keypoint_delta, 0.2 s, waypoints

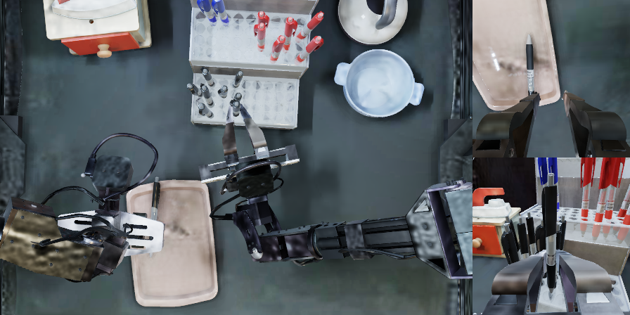R 7 720 86, -21 5 98, 98 0 21, 8. L -176 771 -90, 0 100 9, -100 -1 7, 27. Camera 852, 1 100 2, 100 -1 0

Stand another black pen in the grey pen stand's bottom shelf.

R496499500509503501493503497 L516508499509501498500499498
